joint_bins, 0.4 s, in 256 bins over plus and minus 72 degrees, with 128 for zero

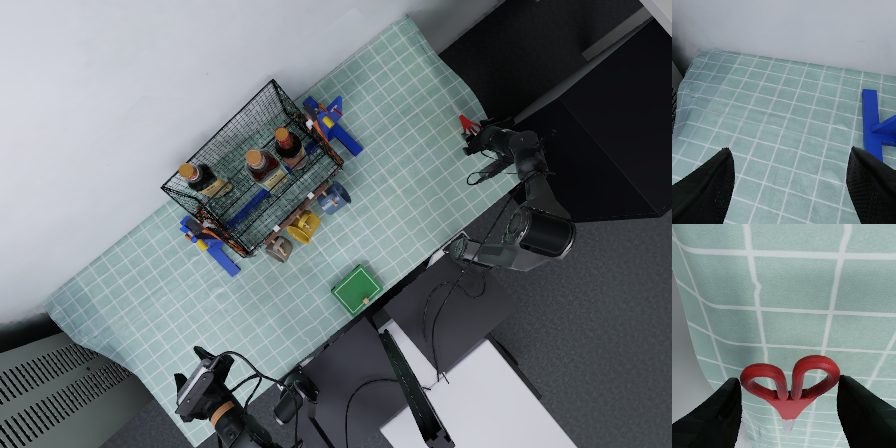R joints -57 93 -43 42 29 91, 244 -528 61, 48 -13 -87, 6 99 -11, 52. L joints 10 42 -47 5 42 -6, 238 357 301, 79 26 -56, 27 -96 -5, 58. Camera 252 -44 1085, 3 -2 -100, -63 -78 0

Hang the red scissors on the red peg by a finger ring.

145 121 131 101 118 114 29 128 128 128 128 128 128 152
